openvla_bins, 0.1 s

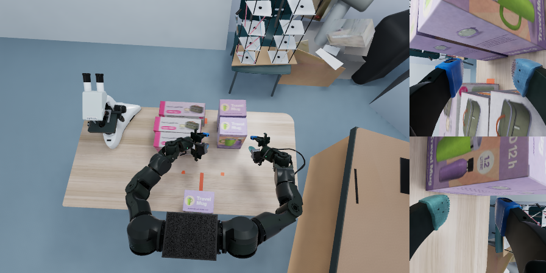R 223 31 1098, -53 -43 73, 4 -87 -49, 50. L 9 17 1100, 68 -36 64, -1 87 50, 50. Camera 1230, 0 -33 -94

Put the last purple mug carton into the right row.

120 147 121 129 128 128 137 117 146 121 128 128 129 140
